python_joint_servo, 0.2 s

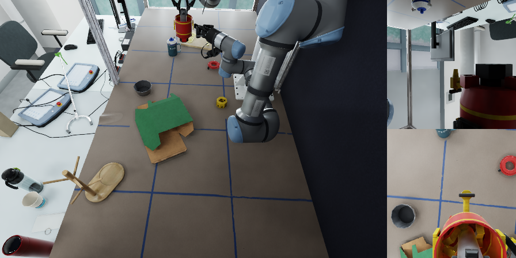R joints 48 -8 95 -142 120 138, 478 17 514, 3 2 -100, -100 -8 -3, 33. L joints -15 -118 -112 -167 -56 168, 412 10 439, 70 -72 0, 72 70 1, 0. Camera 397 1103 1008, 1 -57 -82, -100 -3 1
right.servo_j([0.837, -0.138, 1.656, -2.484, 2.092, 2.414])
right.gripper.move(0.033)
left.servo_j([-0.267, -2.054, -1.961, -2.917, -0.976, 2.938])
left.gripper.move(0.000)

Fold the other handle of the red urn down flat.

right.gripper.move(0.000)
left.servo_j([-0.270, -2.052, -1.956, -2.919, -0.977, 2.936])
